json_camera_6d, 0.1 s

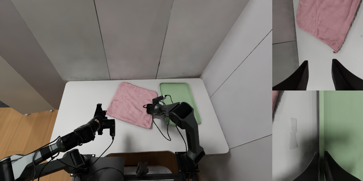R 211 153 1048, 54 17 82, 81 -37 -46, 6. L -175 137 791, 13 -18 98, -1 98 18, 34. Camera 981, 2 -55 -84
{"right": {"position": [0.211, 0.153, 1.048], "rotation": [-0.223, -0.915, 0.337, 0.812, -0.366, -0.455], "gripper": 0.006}, "left": {"position": [-0.175, 0.137, 0.791], "rotation": [0.991, 0.035, -0.128, -0.012, 0.984, 0.179], "gripper": 0.034}}

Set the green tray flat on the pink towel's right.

{"right": {"position": [0.214, 0.171, 1.056], "rotation": [-0.194, -0.911, 0.364, 0.823, -0.353, -0.445], "gripper": 0.000}, "left": {"position": [-0.175, 0.137, 0.791], "rotation": [0.991, 0.036, -0.129, -0.012, 0.984, 0.179], "gripper": 0.034}}
